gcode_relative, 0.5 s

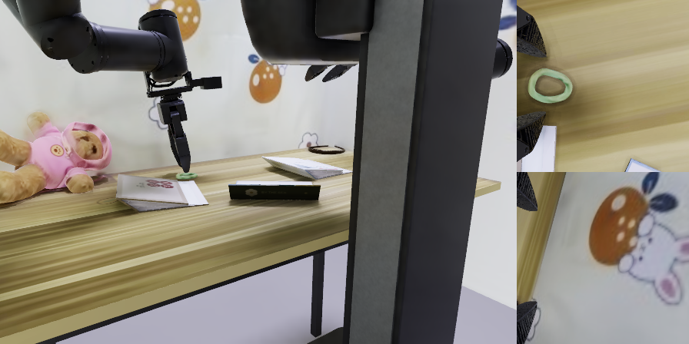R 381 -323 226, 78 25 -57, 29 -96 -3, 92. L 370 99 26, -3 -15 -99, -98 21 0, 60. Camera -481 440 240, 81 -53 -24, -55 -83 0

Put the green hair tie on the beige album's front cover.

T2 G91 G1 X-0.8 Y-1.6 Z-9.1 A0.0 B-0.2 C-0.2 S28.0
